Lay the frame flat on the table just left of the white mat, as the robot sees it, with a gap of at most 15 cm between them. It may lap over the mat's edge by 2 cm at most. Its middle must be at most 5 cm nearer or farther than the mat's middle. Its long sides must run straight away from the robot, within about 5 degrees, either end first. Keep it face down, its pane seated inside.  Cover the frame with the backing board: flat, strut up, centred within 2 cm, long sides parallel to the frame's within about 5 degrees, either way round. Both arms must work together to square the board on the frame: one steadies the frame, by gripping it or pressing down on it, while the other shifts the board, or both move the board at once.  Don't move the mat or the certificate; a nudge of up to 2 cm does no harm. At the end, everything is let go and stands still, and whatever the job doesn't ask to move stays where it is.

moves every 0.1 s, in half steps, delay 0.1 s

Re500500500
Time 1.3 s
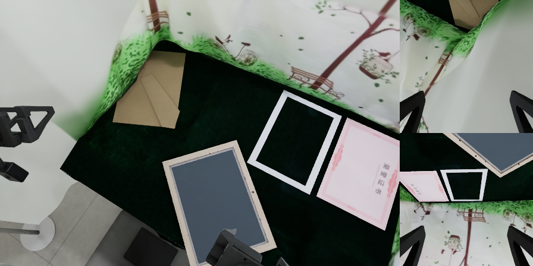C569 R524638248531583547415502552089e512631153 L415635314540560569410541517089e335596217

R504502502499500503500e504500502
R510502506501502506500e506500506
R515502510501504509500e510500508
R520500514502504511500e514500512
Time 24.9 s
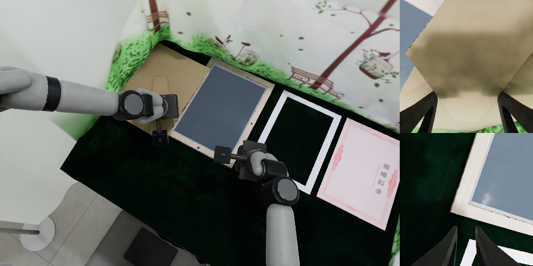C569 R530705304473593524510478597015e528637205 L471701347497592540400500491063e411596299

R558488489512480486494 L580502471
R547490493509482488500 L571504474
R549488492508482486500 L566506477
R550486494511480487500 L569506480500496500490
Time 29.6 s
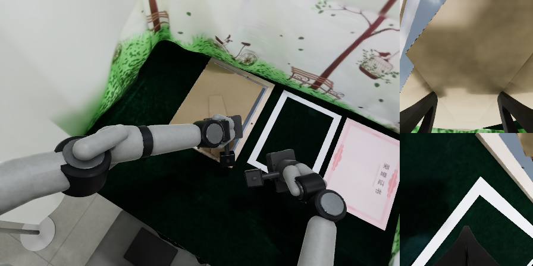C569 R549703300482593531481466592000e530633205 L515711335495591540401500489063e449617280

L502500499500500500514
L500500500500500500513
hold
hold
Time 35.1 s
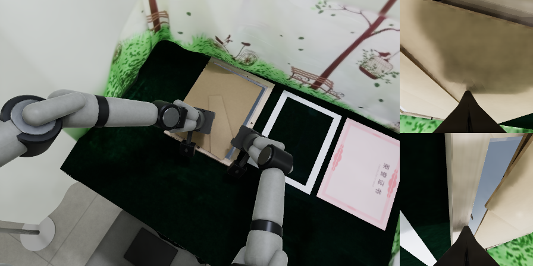C569 R533713328489584554414465537000e519639229 L501711341523590538406511532000e428609295

R499518487
R498518485
R498520485
R495520487 L503502498
R494522485 L506508494
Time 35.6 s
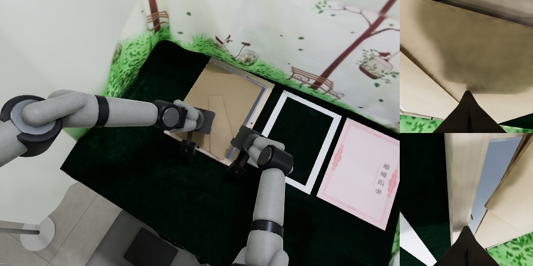C569 R533713328489584554414465537000e519638229 L501711341523590538406511532000e428609295

R494522485 L510512489
R494524485 L512512486
R493524483 L516508484
R493524483 L519506482
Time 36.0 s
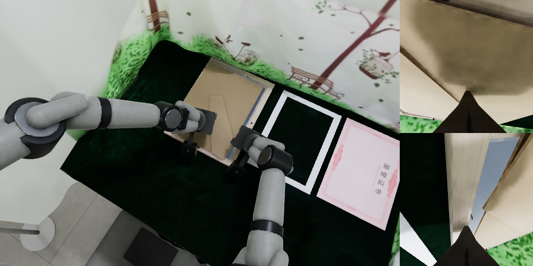C569 R533713328489584554414465537000e519638229 L503711341523589539406511532000e429610294

R493526483 L521504481
R493526483 L522502482
R492528482 L517502485
R492528482 L513506487
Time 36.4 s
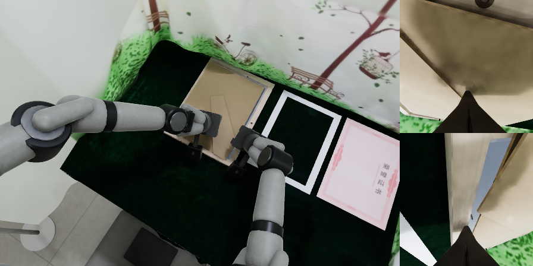C569 R533713328489583554414465537000e519638229 L506712339524589538406512532000e431611293

R492528482 L510508489
R490530483 L508508490
R490530483 L509508492
R491530480 L509508495
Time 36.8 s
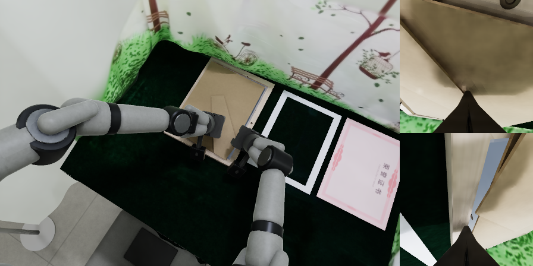C569 R533713328489583554414465536000e519638229 L509712339524589539406511532000e433612292

R494532478 L510508497
R491532480 L510508497
R489530481 L511506498
R492532479 L512502500
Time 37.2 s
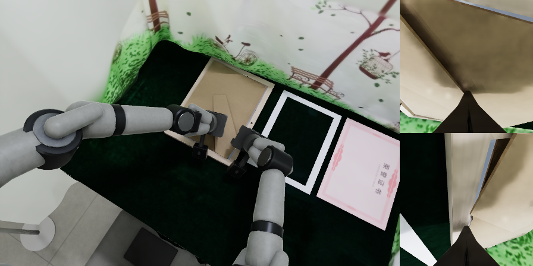C569 R533713328489583555414464536000e519638229 L510712340523589539406511532000e436614290

R489532478 L512504497
R488532477494500501500 L514508496
R489532478494500501500 L518508494
R488532479494498501500 L517506490
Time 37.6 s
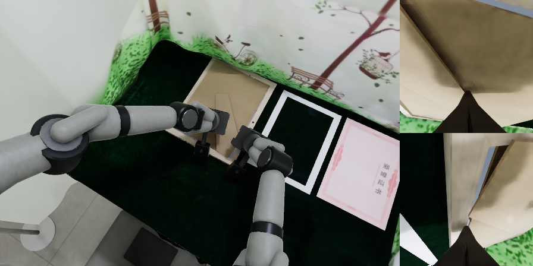C569 R533713329490582556414464536000e519639228 L512712342522589539406510532000e439615288

R487532478492498502500 L516506488
R490532476492500502500 L518508487
R488530477492500502500 L517508485
R487530478492498502500 L513506483
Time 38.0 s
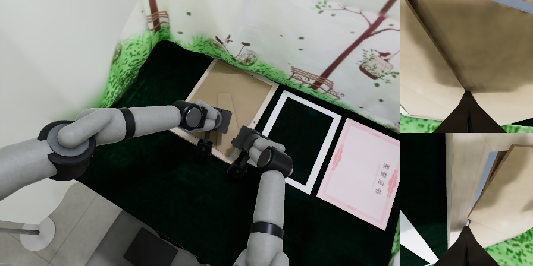C569 R534713329490582556414465536000e519639228 L513712343522589540406509531000e441616286

R485530479492498502500 L508506486
R485530479493498504500 L508506486
R485530479491498505500 L500500500500500500500
R485530479493498504500
R488530477492500502500 L499500498
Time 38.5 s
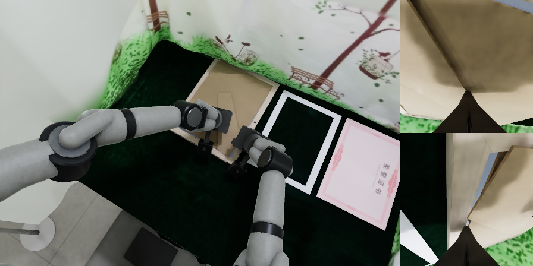C569 R534713329490582556414465536000e519639228 L513712343522589540406509531000e442616286

R487528478492498502500 L500498496
R486528480492498502500 L501498495
R486526480493498504500 L503498494
R488528479492500502500 L502498496
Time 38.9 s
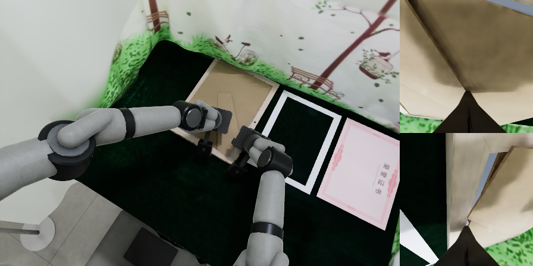C569 R534713329490582556414465536000e519639228 L513712342522589540406509532000e441616286

R488528479492500502500 L504500495
R488526479492498502500 L502500496
R488526479492498502500
R488526479492498502500
R486526480493498504500
R486526480493498504500
R489524481492500502500
R495490484492500502500 L487472494
R500456488492498502500 L473442490
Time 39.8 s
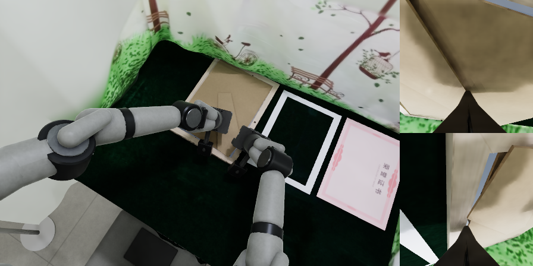C569 R533713328490583555414465537000e520638227 L514711341522589539406510532000e440614287

R510434473493502500540 L452430494502494503540
R524418462496506493540 L428436515506484506540
R527424451498506492540 L420454510505484509540
R527442440493506492540 L431464494502488508540
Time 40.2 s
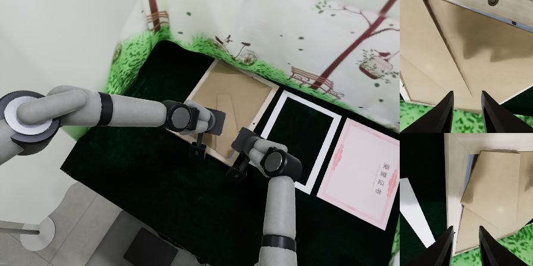C569 R532703321489586550415466540034e525635219 L505701336519590539404508528035e429602294

R519466449494506494539 L452472498501492506537
R515464454496506493527 L457470498502492503524
R514458457497506495511 L453470495502490503508
R514454461497504495500 L450474495501490506500
